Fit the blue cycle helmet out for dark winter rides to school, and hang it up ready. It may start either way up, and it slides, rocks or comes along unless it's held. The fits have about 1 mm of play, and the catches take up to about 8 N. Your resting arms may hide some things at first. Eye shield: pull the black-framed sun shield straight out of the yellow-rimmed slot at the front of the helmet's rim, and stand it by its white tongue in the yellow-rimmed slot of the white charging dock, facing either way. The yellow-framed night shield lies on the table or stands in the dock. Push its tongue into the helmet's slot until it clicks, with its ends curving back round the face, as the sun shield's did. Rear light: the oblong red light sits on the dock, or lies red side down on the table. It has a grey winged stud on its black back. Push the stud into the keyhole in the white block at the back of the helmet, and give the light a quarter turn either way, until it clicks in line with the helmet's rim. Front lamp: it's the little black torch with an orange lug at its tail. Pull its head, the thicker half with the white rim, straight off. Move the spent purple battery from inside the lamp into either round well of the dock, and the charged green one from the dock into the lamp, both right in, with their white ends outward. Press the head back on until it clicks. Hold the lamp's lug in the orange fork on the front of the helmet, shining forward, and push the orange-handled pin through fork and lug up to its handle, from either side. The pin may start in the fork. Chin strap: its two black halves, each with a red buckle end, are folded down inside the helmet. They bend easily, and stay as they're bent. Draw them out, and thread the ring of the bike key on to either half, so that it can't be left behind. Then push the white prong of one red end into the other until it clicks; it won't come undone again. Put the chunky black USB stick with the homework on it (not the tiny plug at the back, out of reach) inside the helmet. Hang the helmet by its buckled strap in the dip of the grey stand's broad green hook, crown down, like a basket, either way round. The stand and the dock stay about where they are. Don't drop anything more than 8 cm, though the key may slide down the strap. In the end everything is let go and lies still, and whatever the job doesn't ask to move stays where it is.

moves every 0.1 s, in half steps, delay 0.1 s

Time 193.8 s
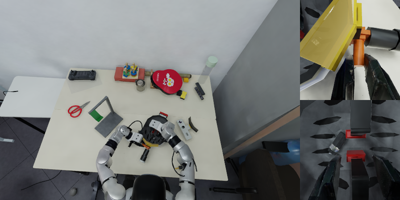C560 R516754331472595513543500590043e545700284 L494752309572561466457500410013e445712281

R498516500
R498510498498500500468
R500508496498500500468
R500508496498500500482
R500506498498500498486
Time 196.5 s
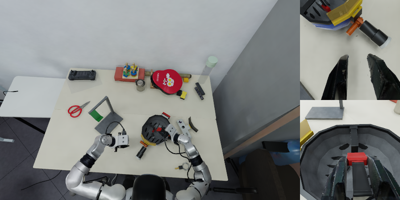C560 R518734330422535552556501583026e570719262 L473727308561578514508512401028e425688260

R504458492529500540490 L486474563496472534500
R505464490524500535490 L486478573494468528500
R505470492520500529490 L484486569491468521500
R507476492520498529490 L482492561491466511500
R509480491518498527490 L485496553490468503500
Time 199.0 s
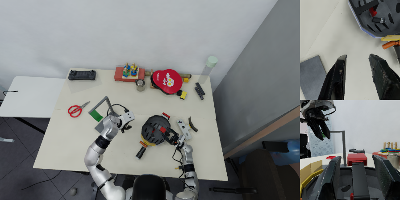C560 R523724326423465553556501583043e560734253 L474719331546585525546501411030e440687280

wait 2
R517504487 L521512519504492496500
R535506476 L542524537508484494500
R548506469 L557528549507478490500
R533500480 L536516534505482492500
R527502484495498490500 L534516532504478492500
R525506486491494479500 L546524535504474492500
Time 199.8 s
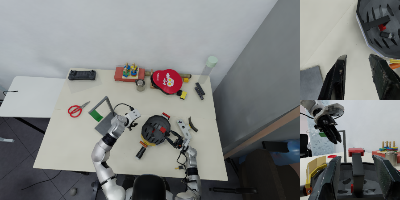C560 R530725321422466553556501583043e564733249 L482725340544582536558505419030e447693285

R527510486486494475500 L556530533503476490500
R527514484484494475500 L552532527501468490500
R531518480480494471500 L557534523499464490500
R525514484485496477500 L547524511496474492500
R523514483485496477500 L536526492492474496500
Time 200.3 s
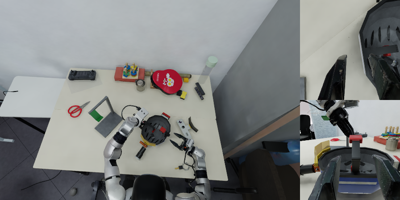C560 R536729317414490551551499586043e572728245 L495734345540579545574500433030e458701288

R527516480484496475500 L540534473488474501500
R527516482487498477500 L550530465486480499500
R523516485487498479500 L533518456488488507500
R525518482487498477500 L525520442489496515500
R529520480484498473500 L535526424487504517500
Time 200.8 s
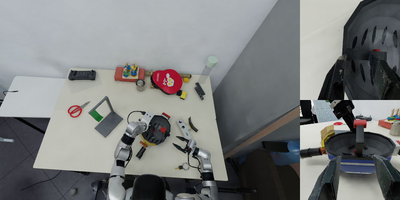C560 R540732313412509547547500588043e577722242 L501741338527586544585500447030e467707288

R521514487491500481500 L533512446491506511500
R523520483489500477506 L526502468494508502500
R530528474484500469506 L511496489
R536534466480500461505 L514494493502506500500e488488503
R534534466479500459500 L512494495e484486505
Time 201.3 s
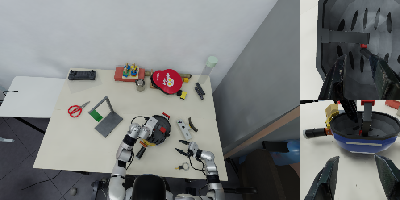C560 R544738306415533542545501590049e582715239 L503744332523589540584502446030e468709288

R534534466479502459500 L514494495
R534534464479502459500 L516496493500506496500
R532534462479504459505 L506496498
R532534464479504457505
R532532464481504457500
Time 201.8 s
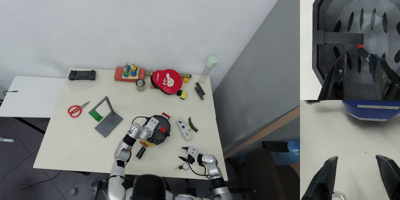C560 R549746296429563532544504590054e585704235 L505743331525588540583501444030e466708288

R532530466481504457500
R532528466481506457500
R532526466481508457500 Le490490503
R532524466481508457505 Le490490503
R532520470481508459505
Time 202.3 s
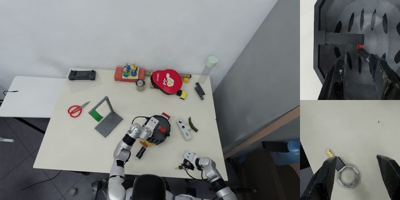C560 R554752288452585522546503589057e586695234 L505743332524588541583503445030e466707288

R527514478486506471500 L504504498
R527514478486508473500
R527510480486508473500 L496502502
R527508482488508473500 L496502502
R527510482489508479500
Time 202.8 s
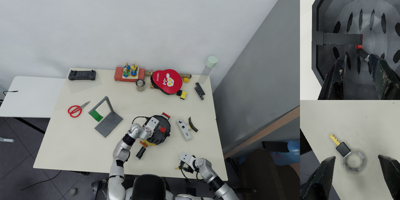C560 R556753283470594514548502588059e586692237 L505743331526588540583501444030e465707288

R527508484491508479500
R525506488491506477500
R527504488490506475500
R529506486488508475500
R527506488491508481500
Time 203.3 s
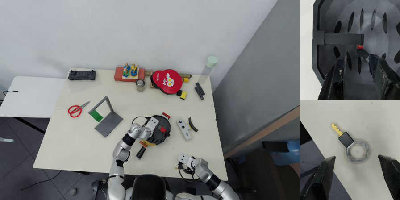C560 R558754280483598508549501587059e586694241 L505743331525588540583502444030e465707288

R522504495495506488500
R520502499500506494500
R516500505502506496500
R514498507504504496500
R513498509504504496500
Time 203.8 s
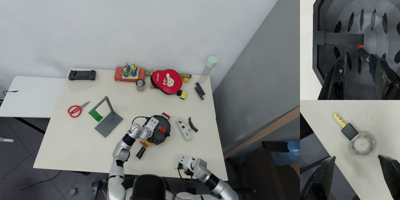C560 R559754278486599505550503587059e586694242 L505743331525588540583502444030e465707288

R510498507
R508498505
R506500504
R504500502
hold
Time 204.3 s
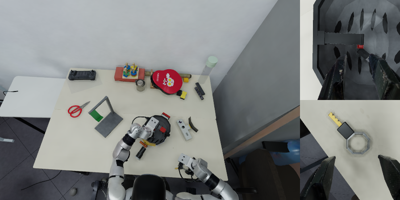C560 R560754279488599506551501586059e586694242 L505743331525588540583502444030e465707288

hold
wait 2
R498518504 L508518505
R498530506500496500500 L515534511
R498538506 L513542517502500504500
R500532504 L511538515
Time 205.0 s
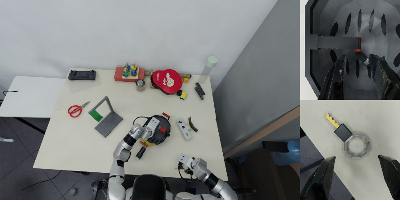C560 R561758280488599507550500586059e585697242 L508747332526588539583501444030e466707288

R498526504498496500500 L509532513
R498520502 L507524512
R498516502 L504520508
R496516500 L502516508
R496516500 L504516508
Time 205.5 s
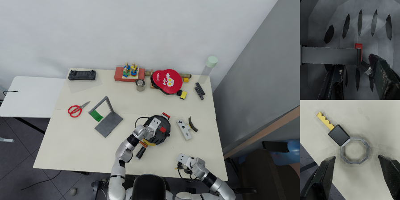C560 R561762281488599506549501587059e585700244 L509752334525588540583502444030e469708288

R494518500 L502516508
R494518500 L502516508
R496514498 L500510506
R498506498500498500473 L500506504500500502476
R498502498500498500473 L500502502500500502476
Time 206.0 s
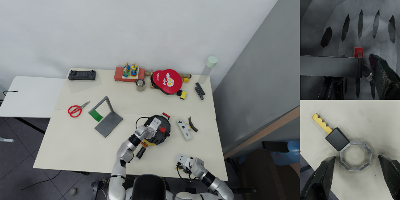C560 R560765282488599506549500587047e585702244 L510755335525588540583502444018e470708288

R496502496500498500485 L500502500500500502488
R496502496498500500490
R496502496498500500490
R498502496498500500490
R498502496
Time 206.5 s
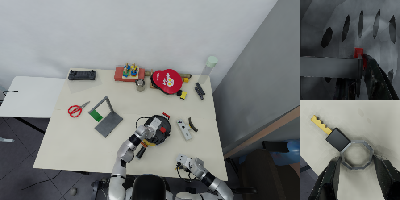C560 R560765282489599506549500587043e585701244 L510755335525589540583502444010e470707288

R498502496
R498502496
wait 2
R498476498 L504484494493492488491
R498452498 L507468488487486479491
R483434517505496512490 L507460486482482471491
R468430538511494523490 L501460490484484471491
R463440542512494525490 L498468494486486475491
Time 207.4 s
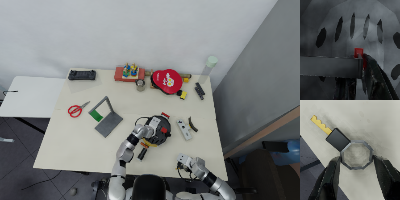C560 R558757282483598506547503588043e585698244 L511750333533588534587486452010e469708288

R463438546514494527490 L500470496488490475491
R463434548514494527490 L502472496488492475491
R465434546514494527490 L498474498488490475491
R467432548514494525490 L498476498488492475491
R467430548512494527490 L496476498488492473491
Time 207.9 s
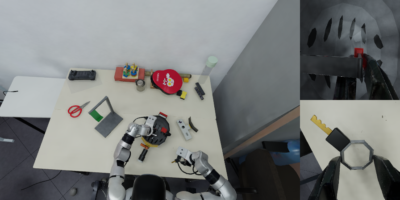C560 R549745291464593511542505591043e585696246 L511746332546584530586467460010e465709288

R467430548514494525490 L496478498488492473491
R469430548512496527490 L500476496488492471491
R469428548512494527490 L500476496488494471491
R471428550514494527490 L500476498488494471491
R471430550514494527490 L498476498490494471491
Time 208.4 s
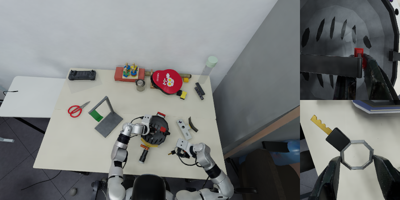C560 R542731300445582515536507593043e583696252 L511742332559576526580449468010e462710287

R469432552514496527490 L498476498490494469491e492516495
R471434552514496525490 L498476498490494469491e496516494
R471440554512496525490 L498474498490494469491
R468442558514494527490 L494478498490494469491
R471452552514496525490 L496478498492496472491
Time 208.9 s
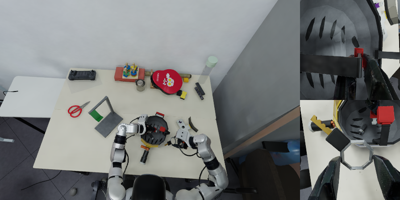C560 R533719311429568517529507595043e579698261 L510739332573565524569431478010e460713286

R467460554514496527490 L496474496492496468491
R460466561516494529490 L496474496490496465491
R465470552516494525490 L496476498492496470491
R469484548515496521490 L496478496492498472491
R467492544515496519490 L496480496494498474491
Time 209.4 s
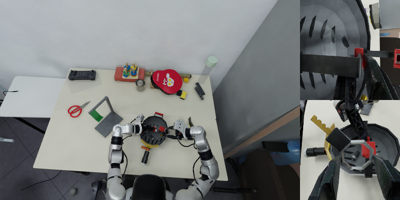C560 R525716321416552518524506597043e573702269 L509736332583551523555418485010e457715285

R465494542515496519490 L496482496495498476491e498512494
R474490538513498515490 L496482496495498480491e502512496
R482486527511500511490 L496488498497498484491
R491484517508500505490 L492488498495496476491
R496482508508500504490 L490482497492494466491
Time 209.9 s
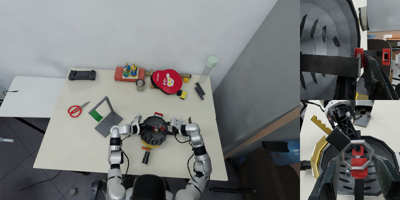C560 R519718327411543518522505597043e568706272 L508733331589539524542410490010e457717283

R498480506506500502490 L486480497492494462491
R496480504506498502490 L486476499492494462491
R496480504506498502490 L488480497494496470491
R496480504506500502490 L488484497494496472491
R496484502506500502490 L486482497494496470491
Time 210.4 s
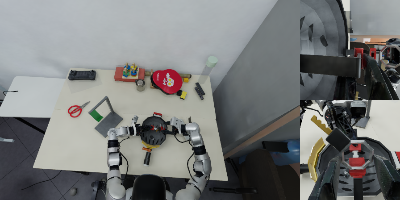C560 R519718328411542519522503597043e568706273 L506730331595518527519402497010e455719282

R498488502 L486484497494498470491
R500492502 L490490497497498482491
R500494502 L494496496500500492491
L498496496
L498496496
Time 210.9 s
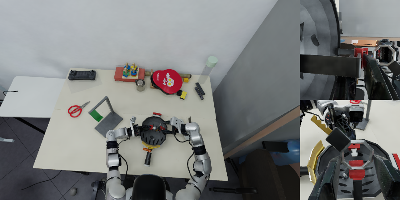C560 R519716328411542519522502598043e568706273 L505729331596507529507400500010e454720281

L498496498
L496498498
L498496498
L500496498
hold
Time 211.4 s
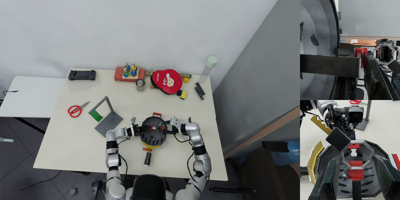C560 R519716328411541519522502598043e568706273 L504729331596507528507400500010e454720281

hold
hold
hold
hold
hold
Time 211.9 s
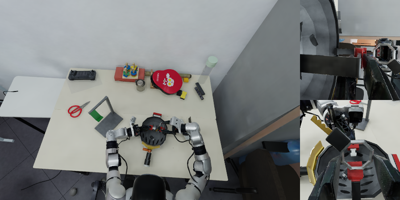C560 R519716328411541519522502598043e567706273 L505728331596507528507400500010e454720281

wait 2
R476516503500498506490
R452532507503498512490
R454542505503498510490
R474542504
R490540503
R494542500
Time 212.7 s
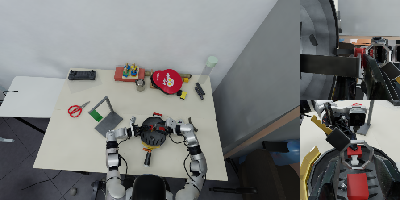C560 R512722330408535520521501598043e565711273 L505728331596507528507400500010e454720281

R508530496
R518520493
R523512491498498496490
R524508493498498494490
R526508492498500494490
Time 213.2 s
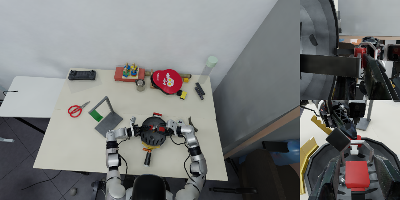C560 R515726329409537519521501598043e565712272 L505728331596507528507400500010e454720281

R526508492498500492490
R527508490497498488490
R529508488497498482490
R519508491497498484490
R515508491495498484490
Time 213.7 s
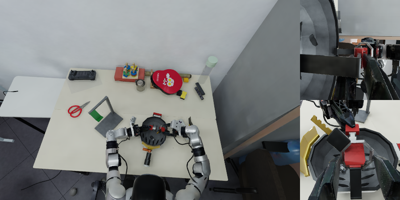C560 R522726328413544520522500598043e568710271 L505728331596507528507400500010e454720281

R516508493495498486490
R520508493495500484490
R512510493497498488490
R508512494500498502490
R508514496503498516490
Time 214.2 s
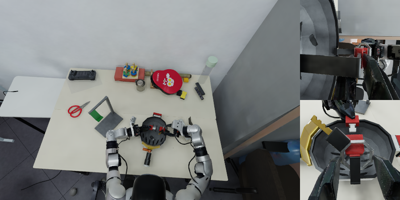C560 R525727327416550518521500598043e569708270 L505728331596507528507400500010e454720281

R508514496504500526490
R508512498506498530490
R504506498505498520490
R502502498503498510490
hold
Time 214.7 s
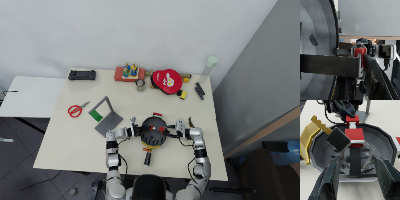C560 R526728327409536520521500598043e569712269 L505728331596507528507400500010e454720281

R500504496
R498504496
R498504496
R498504496
R498504498
